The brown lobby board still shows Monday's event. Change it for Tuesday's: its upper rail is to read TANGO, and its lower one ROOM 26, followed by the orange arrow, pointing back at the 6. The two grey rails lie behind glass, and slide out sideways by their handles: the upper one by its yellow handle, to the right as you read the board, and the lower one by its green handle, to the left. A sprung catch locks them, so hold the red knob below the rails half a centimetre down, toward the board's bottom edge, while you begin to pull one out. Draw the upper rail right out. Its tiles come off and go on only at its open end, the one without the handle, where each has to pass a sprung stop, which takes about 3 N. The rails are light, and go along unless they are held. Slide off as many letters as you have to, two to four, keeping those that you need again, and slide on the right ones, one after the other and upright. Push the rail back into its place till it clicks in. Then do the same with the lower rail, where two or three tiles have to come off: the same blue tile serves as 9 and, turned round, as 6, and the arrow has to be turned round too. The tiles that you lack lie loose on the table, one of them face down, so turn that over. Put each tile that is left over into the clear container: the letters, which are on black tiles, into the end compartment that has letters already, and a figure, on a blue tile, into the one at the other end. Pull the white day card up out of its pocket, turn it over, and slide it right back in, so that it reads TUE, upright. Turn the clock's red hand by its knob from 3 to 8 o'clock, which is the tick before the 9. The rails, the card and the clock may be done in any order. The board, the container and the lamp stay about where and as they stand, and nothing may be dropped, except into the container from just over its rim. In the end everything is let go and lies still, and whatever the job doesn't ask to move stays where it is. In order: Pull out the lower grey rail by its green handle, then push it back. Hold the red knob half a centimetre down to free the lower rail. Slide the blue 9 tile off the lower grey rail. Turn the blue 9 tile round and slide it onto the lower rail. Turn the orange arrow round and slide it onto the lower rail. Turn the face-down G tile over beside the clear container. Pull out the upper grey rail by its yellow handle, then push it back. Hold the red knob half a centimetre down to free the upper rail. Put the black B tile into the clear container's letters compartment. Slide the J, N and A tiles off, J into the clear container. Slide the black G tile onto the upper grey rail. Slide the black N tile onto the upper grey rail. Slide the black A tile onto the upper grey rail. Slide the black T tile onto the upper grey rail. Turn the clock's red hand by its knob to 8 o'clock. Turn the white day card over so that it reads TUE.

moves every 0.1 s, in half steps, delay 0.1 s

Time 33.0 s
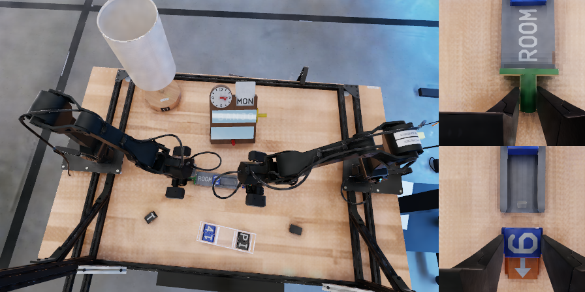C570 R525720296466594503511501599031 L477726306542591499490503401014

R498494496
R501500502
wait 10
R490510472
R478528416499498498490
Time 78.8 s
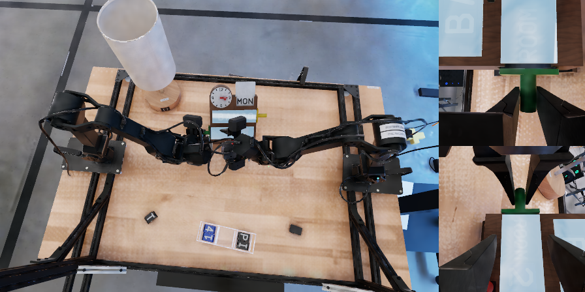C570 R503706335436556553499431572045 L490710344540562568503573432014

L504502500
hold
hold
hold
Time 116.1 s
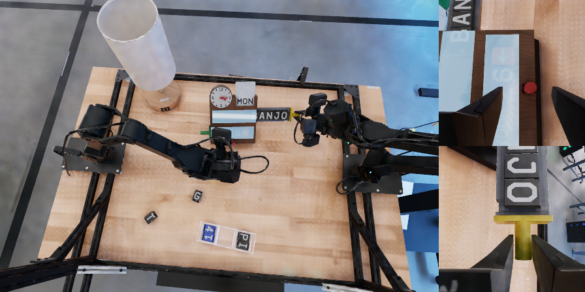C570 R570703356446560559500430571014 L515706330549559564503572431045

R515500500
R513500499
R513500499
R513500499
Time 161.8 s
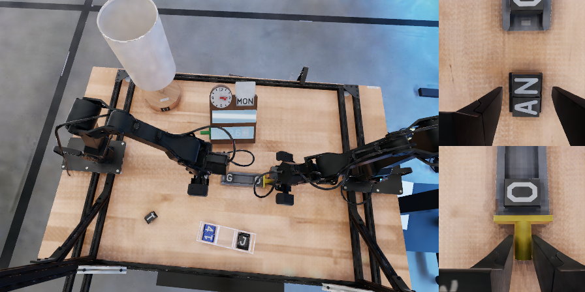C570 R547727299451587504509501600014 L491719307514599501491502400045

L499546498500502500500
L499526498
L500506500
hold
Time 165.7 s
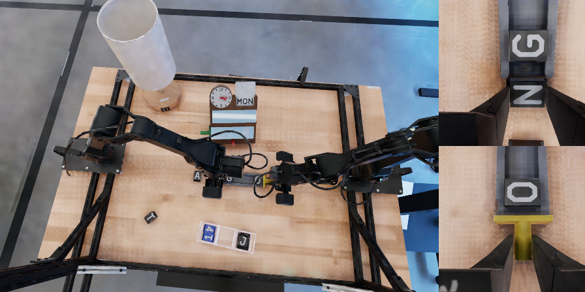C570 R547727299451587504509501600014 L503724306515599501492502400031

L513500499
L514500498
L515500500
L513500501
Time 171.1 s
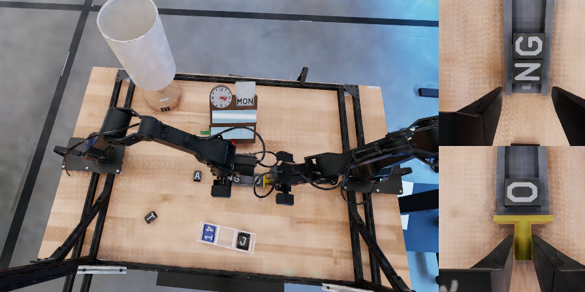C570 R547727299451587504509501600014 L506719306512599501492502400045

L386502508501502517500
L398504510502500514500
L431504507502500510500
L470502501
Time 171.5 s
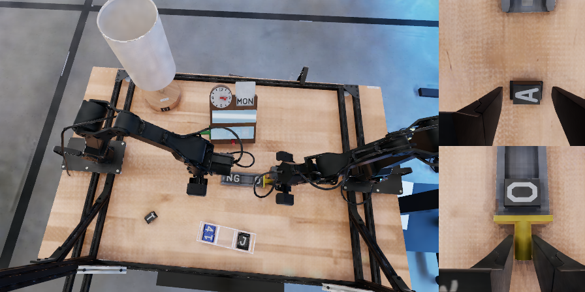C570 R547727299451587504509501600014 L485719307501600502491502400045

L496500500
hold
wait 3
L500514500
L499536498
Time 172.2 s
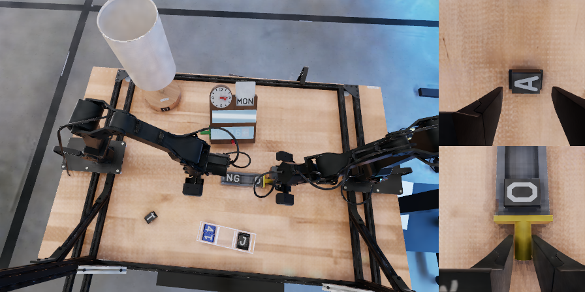C570 R547727299451587504509501600014 L484719307501600502491502400045

L497546499
L497528499
L498506501
hold
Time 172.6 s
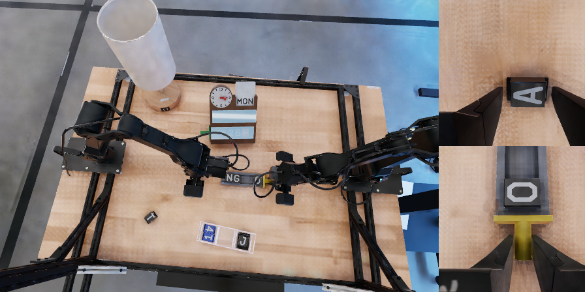C570 R547727299451587504509501600014 L484725307501600502491502400045

hold
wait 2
L499500498500502500460
L500500500500502500460
L500500500500500500468
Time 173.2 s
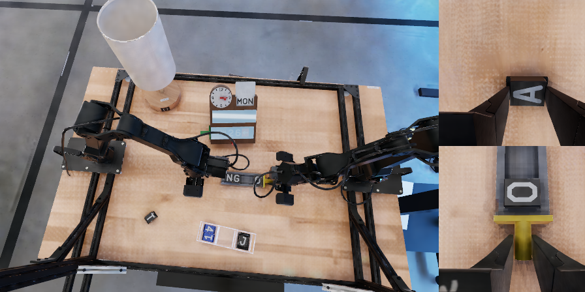C570 R547727299451587504509501600014 L484725307501600502491502400032

L500500500500500500469
L500500500500500500469
L500502500500500500469
L500488500
L499476498
L500470500
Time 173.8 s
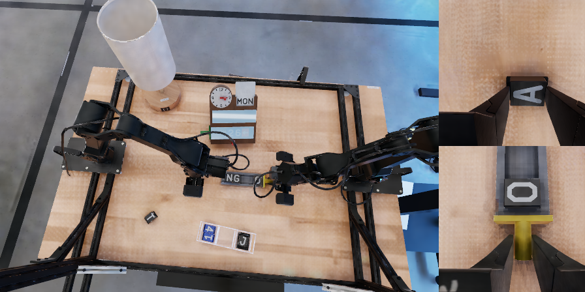C570 R547727299451587504509501600014 L484723307501600502491502400031

L500478500
L501490502
L502496499
hold
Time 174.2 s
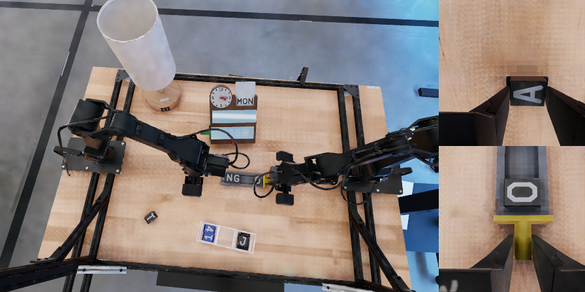C570 R547727299451587504509501600014 L483720307501600502491502400031

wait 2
L513500499
L538504497
L565508495
L576512497
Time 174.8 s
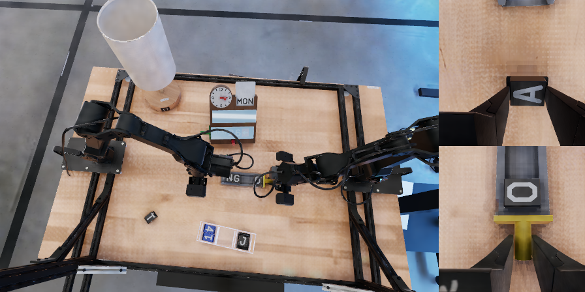C570 R547727299451587504509501600014 L490721306501600502491502400031

L570514497499498498490
L547512498
L522506500
L506502500
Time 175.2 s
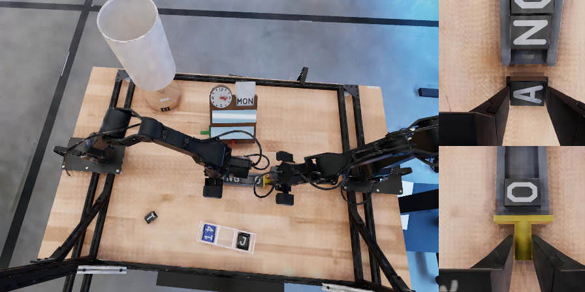C570 R547727299451587504509501600014 L500723306501600502492502400031

hold
hold
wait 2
L504502498
L508504499
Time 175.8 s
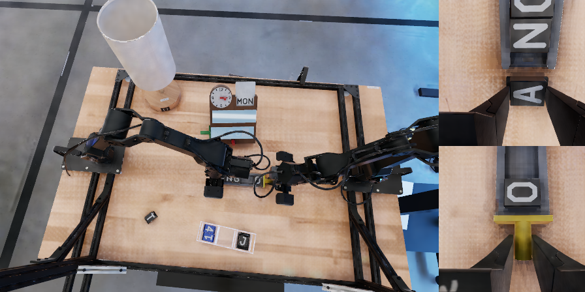C570 R547727299451587504509501600014 L501724306501600502492502400031

L515504500
L520500501
L517498499
L514500498
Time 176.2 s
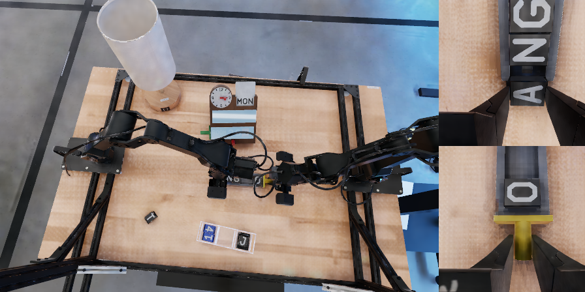C570 R547727299451587504509501600014 L503724306501600502492502400032

L515500500
L515500500
L515498500
L514500498
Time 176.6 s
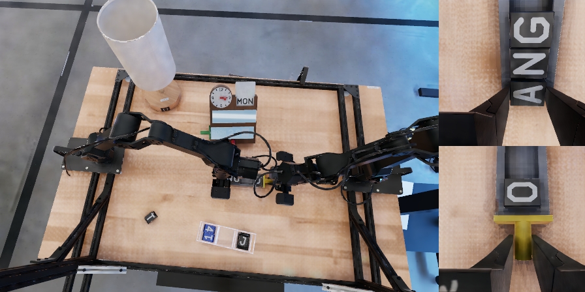C570 R547727299451587504509501600014 L506724306501600502492502400032

L513500499
L511500500
L509500501
L509500501
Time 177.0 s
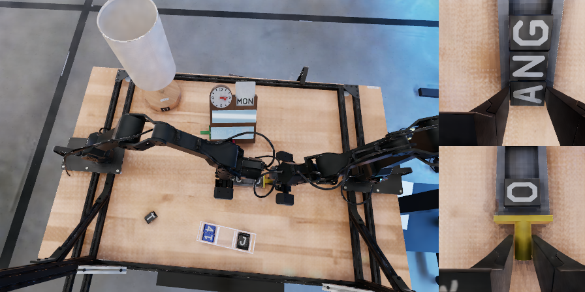C570 R547727299451587504509501600014 L508724305501600502492502400032

L509500501
L507500501
L506502500
L506502500
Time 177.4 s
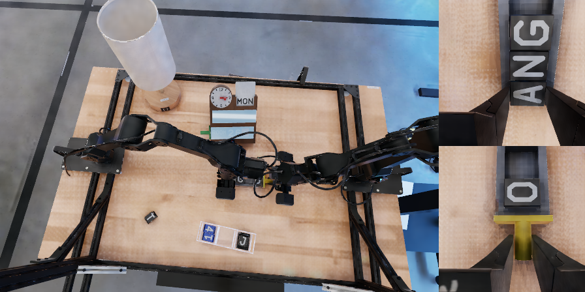C570 R547727299451587504509501600014 L510724305501600502492502400032

L506500500
L504500500
L504500500
L504500500
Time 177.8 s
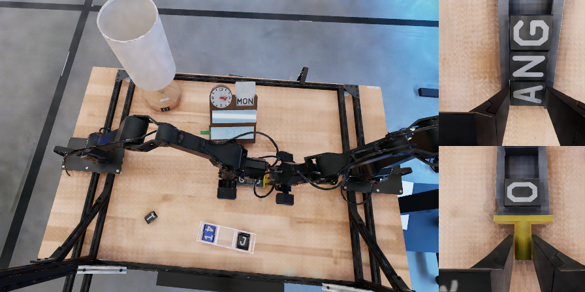C570 R547727299451587504509501600014 L511724305501600502492502400032

L506500500
L504500500
L505500502
L505500502
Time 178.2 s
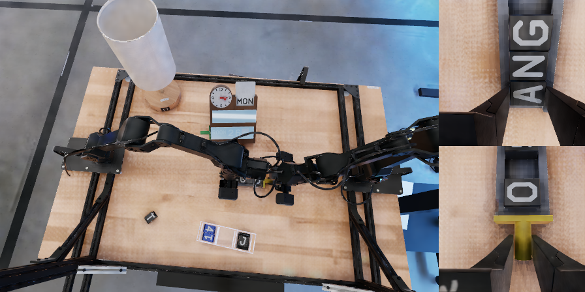C570 R547727299451587504509501600014 L512724305501600502492502400032

L506500500
hold
hold
hold
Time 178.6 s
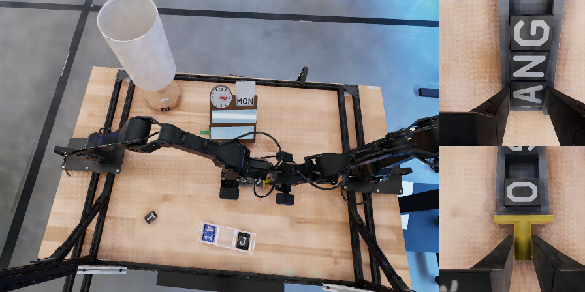C570 R547727299451587504509501600014 L513724305501600502492502400032

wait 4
L500502500499500498515
L501500502499500498515
L500500500500500500513
hold
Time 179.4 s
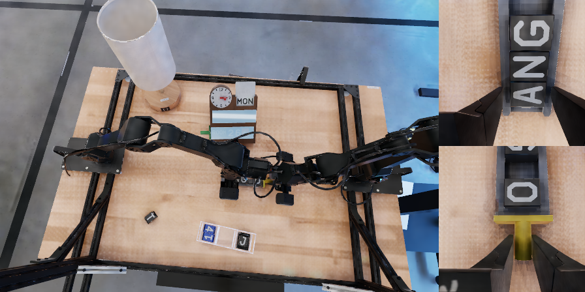C570 R547727299451587504509501600014 L513724305502600502492502400044

hold
hold
hold
L496488500
L494476500
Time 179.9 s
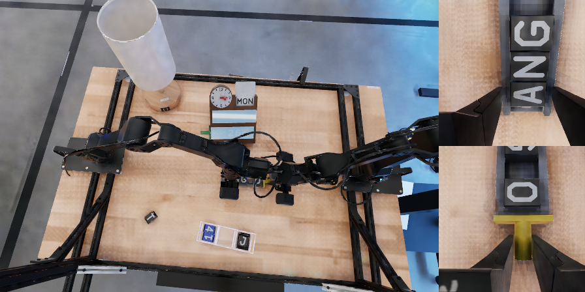C570 R547727299451587504509501600014 L513724305502600502492502400045

L494470500
L496478502
L497490499
hold
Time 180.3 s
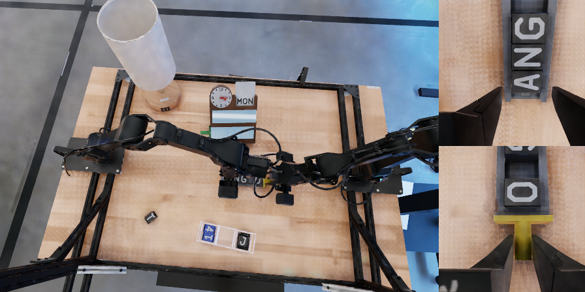C570 R547727299451587504509501600014 L512719305502600502492502400045

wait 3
L495498493500502500500
L482496473500508500500
L460496445501518502500
L437496422501526502500
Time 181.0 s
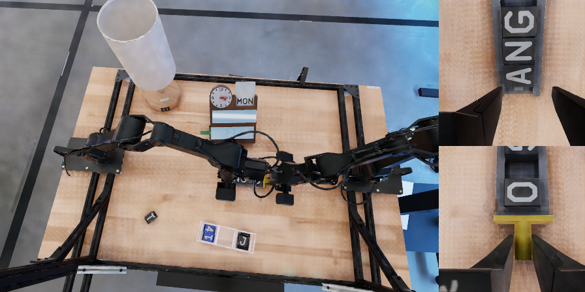C570 R547727299451587504509501600014 L509719302502600502488502401045

L415494410500534500500
L396494405500540500500
L378496410500542500500
L367500419501544502500
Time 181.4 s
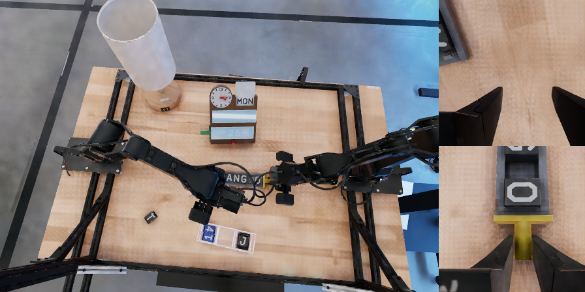C570 R547727299451587504509501600014 L492717283502600501464502407045

L360504434501546502500
L361506451500544500500
L369510470500540500500
L382512486503536501500
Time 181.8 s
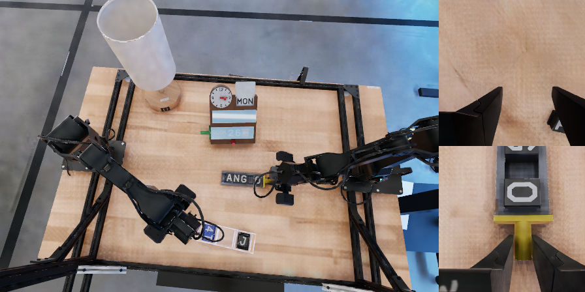C570 R547727299451587504509501600014 L465717271502600501438501422045

L403512497503532501500
L429508501500524500500
L458506502500514500500
L483502501
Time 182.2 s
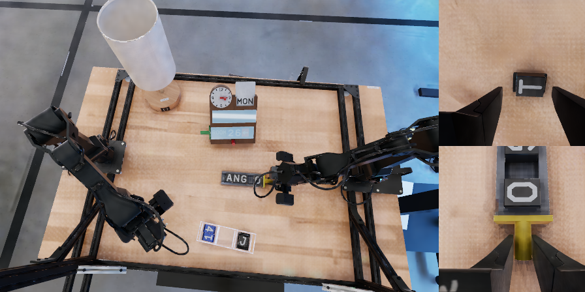C570 R547727299451587504509501600014 L447719269501600501423502436045

hold
hold
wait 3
L502514499
L500538500500504500500
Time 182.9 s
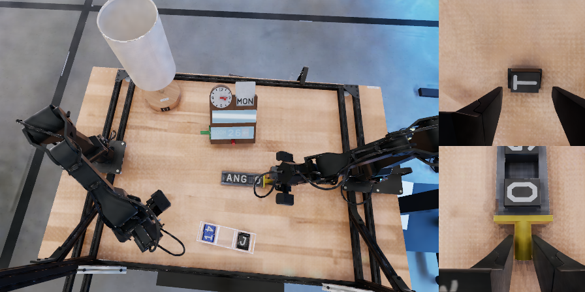C570 R547727299451587504509501600014 L446719269501600501423502437045

L497546503
L499526503
L498508501
hold
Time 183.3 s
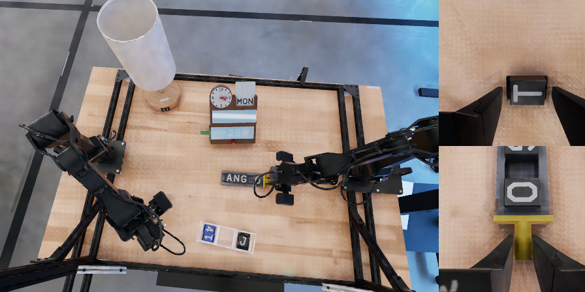C570 R547727299451587504509501600014 L446725269501600501421502438045

hold
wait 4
L500500500500500500460
L500500500500500500460
L500500500500500500468
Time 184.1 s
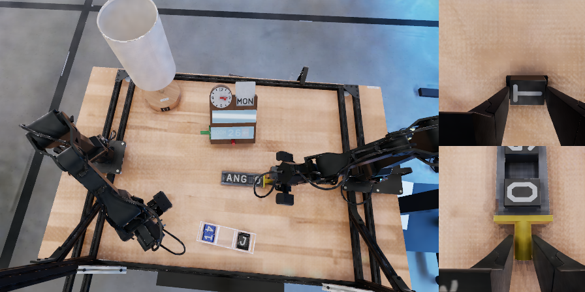C570 R547727299451587504509501600014 L446725269501600501421502438031

L500500500500500500469
L500500500500500500469
L500500500500500500469
L500488500
L500476500
L502468499
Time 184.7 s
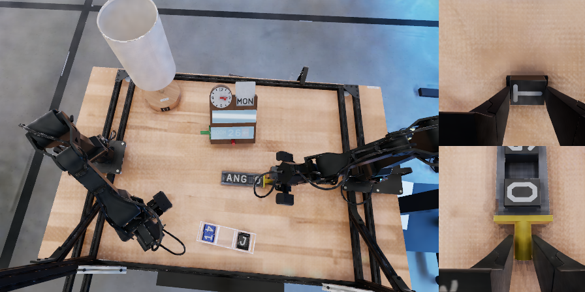C570 R547727299451587504509501600014 L446724269502600501421502438031

L500478500
L502490499
hold
hold
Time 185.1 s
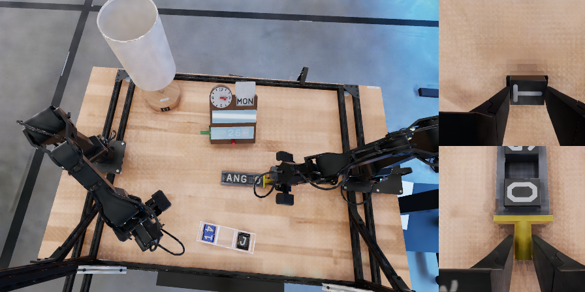C570 R547727299451587504509501600014 L446720270501600501421502438031

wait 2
L513498501500496500490
L550498505500480500490
L598496518499462498490
L640496540499446498490
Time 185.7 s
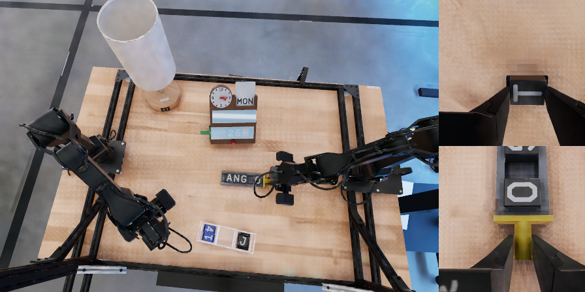C570 R547727299451587504509501600014 L453720270501600501427502432031

L663500569499436498490
L668506597500432500490
L657512619500434500490
L633514627499440498490
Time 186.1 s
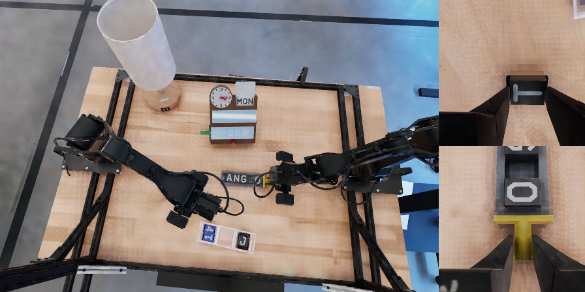C570 R547727299451587504509501600014 L483721286501600502463502407031

L597512614499452498490
L557508574499472498490
L521502530500490500490
L504502505
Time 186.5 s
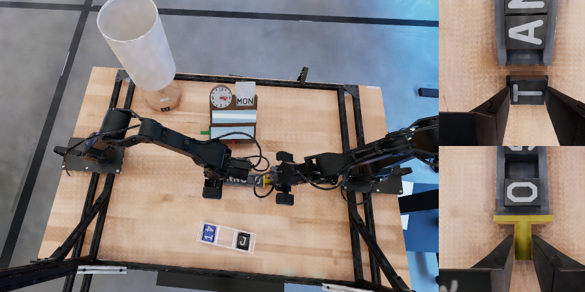C570 R547727299451587504509501600014 L500724306502600502492502400031

hold
hold
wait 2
L505502502
L510502502
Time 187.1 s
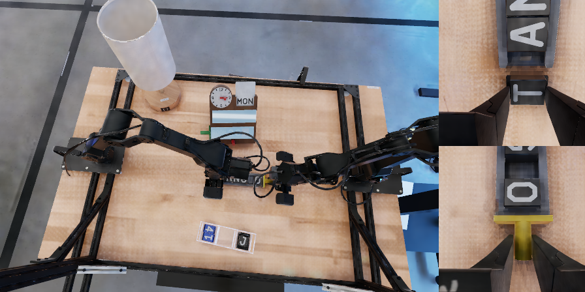C570 R547727299451587504509501600014 L500724306501600502491502400031

L516502502
L519500499
L515500500
L513500501
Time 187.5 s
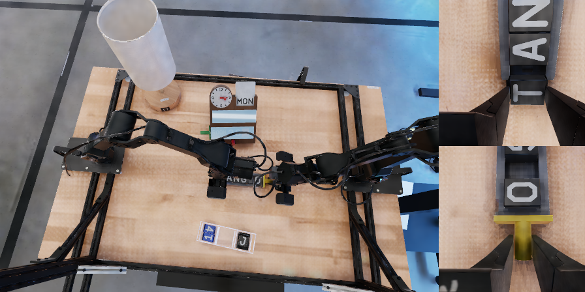C570 R547727299451587504509501600014 L503724306501600502491502400031

L514500498
L514498498
L514500498
L513500499
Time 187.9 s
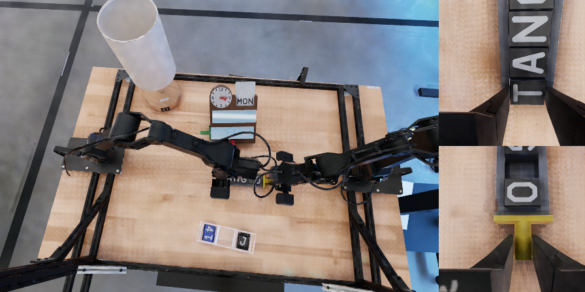C570 R547727299451587504509501600014 L506724306501600502491502400031

L513500499
L511500500
L509500501
L509500501
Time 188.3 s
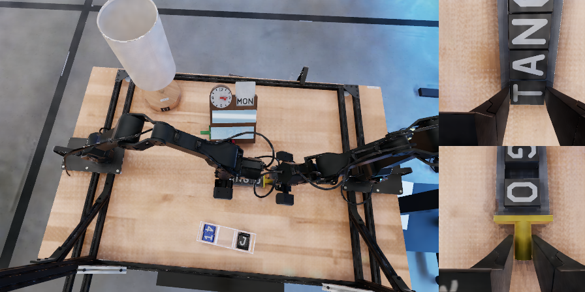C570 R547727299451587504509501600014 L508724305501600502491502400031

L508500499
L506500500
L506500500
L504500500
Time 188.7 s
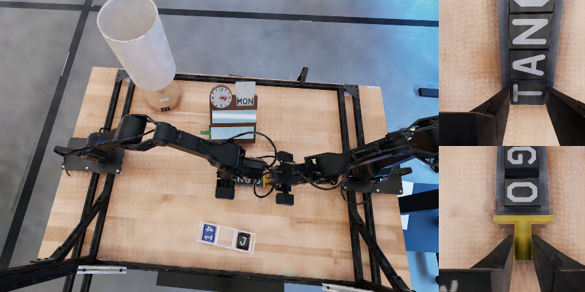C570 R547727299451587504509501600014 L510724305501600502491502400031

L504500500
L504500500
L505500502
L505500502
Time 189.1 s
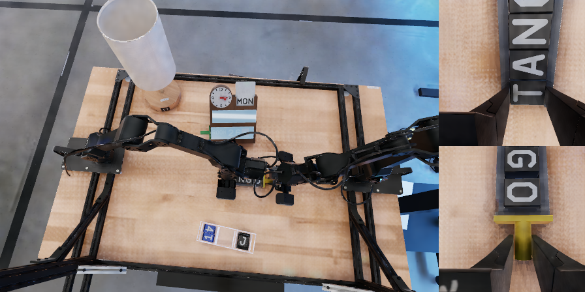C570 R547727299451587504509501600014 L511724305501600502491502400031

L506500500
L506500498
L504500498
L504500500
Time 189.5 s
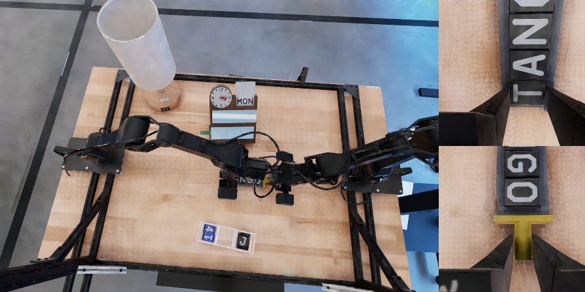C570 R547727299451587504509501600014 L512724305501600502491502400031

L504500500
hold
hold
hold
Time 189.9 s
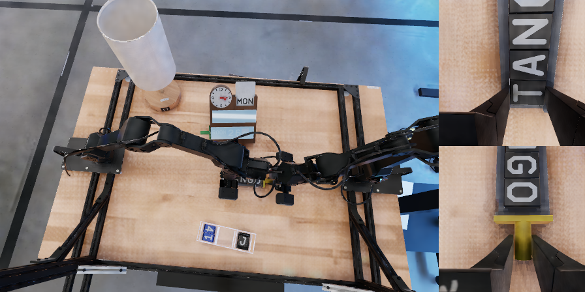C570 R547727299451587504509501600014 L512724305501600502491502400031

hold
L502500499499498498515
L501500502499498498515
L500500500500500500513
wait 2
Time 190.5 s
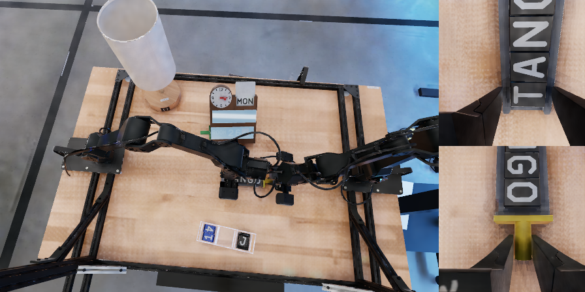C570 R547727299451587504509501600014 L512724305502600502492502400045

hold
hold
L496488502
L494476500
L493470499
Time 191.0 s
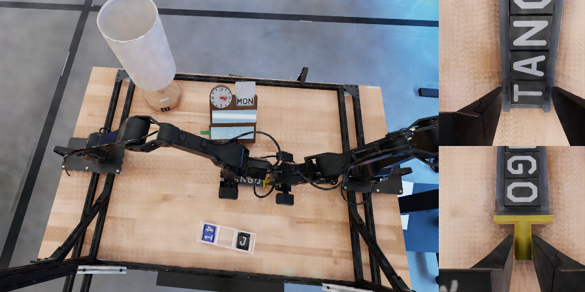C570 R547727299451587504509501600014 L512723305502600502492502400045

L496478500
L498490501
hold
hold
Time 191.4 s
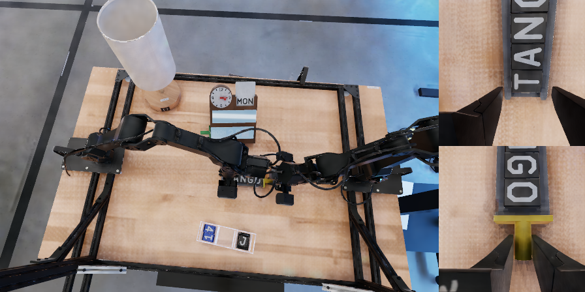C570 R547727299451587504509501600014 L511719305501600502492502400045

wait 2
L503498503501500497500
L514498512505504491500
L525496529510508483500
L537492543515512474500
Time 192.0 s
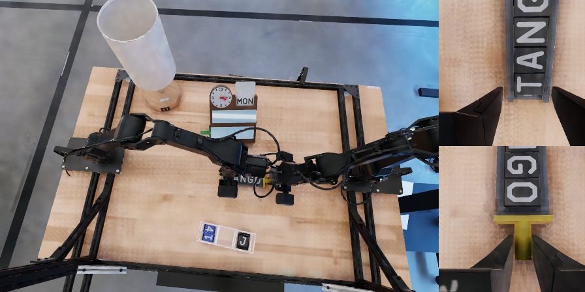C570 R547727299451587504509501600014 L513719307506600504490504401045

L543486558521514467500
L547476567529514464500
L546468574534512462500
L542460580538510461500
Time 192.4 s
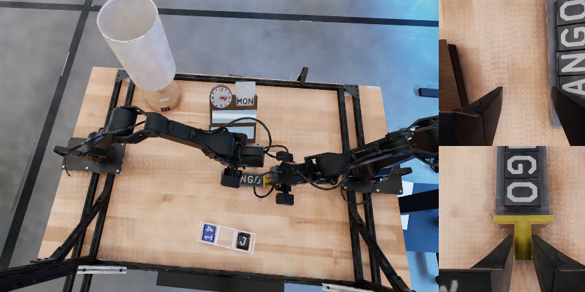C570 R547727299451587504509501600014 L522715318529594518484523404045

L533452584540508462500
L524444583540504466500
L513442579540500471500
L505442574539496473500
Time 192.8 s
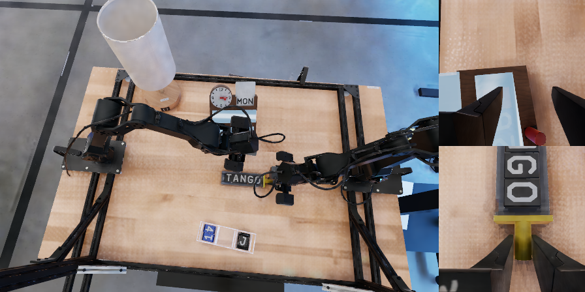C570 R547727299451587504509501600014 L528704334552576539489551415045

L494448565534494477500
L490454554527494482500
L488464540521496487500
L492478523512496493500
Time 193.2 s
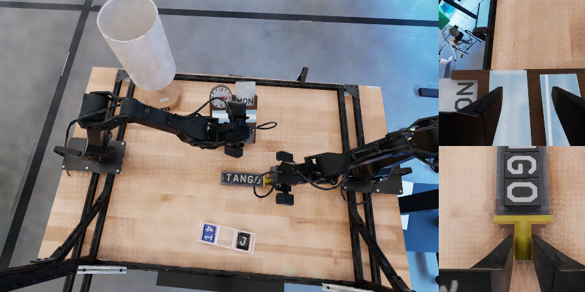C570 R547727299451587504509501600014 L527694346561557555500569428045

L498492510506498498500
hold
hold
hold
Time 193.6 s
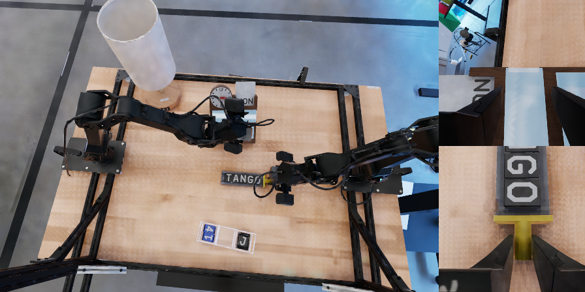C570 R547727299451587504509501600014 L527691348561553558502572431045

hold
R502498506
R507490517502498504490
R513480531504496505490
R522472547507494506490
R528466558509494507490
